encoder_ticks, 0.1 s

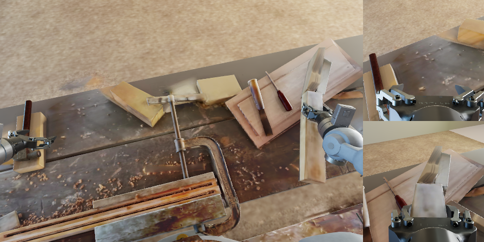R joints -16 -10 -50 107 105 7 30, 455 -621 170, 72 -38 -57, -46 -89 1, 67. L joints 0 -13 40 -91 -68 39 15, 589 400 175, 59 -23 -77, -44 -90 -7, 102. Camera 107 1 965, 45 -12 -88, -25 -97 0
1870,1938,1475,3264,3247,2132,2387,67,2045,1898,2499,1015,1279,2491,2213,102

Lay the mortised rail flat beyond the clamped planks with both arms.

1811,1915,1539,3269,3209,2117,2292,26,2024,1879,2508,998,1334,2515,2266,103
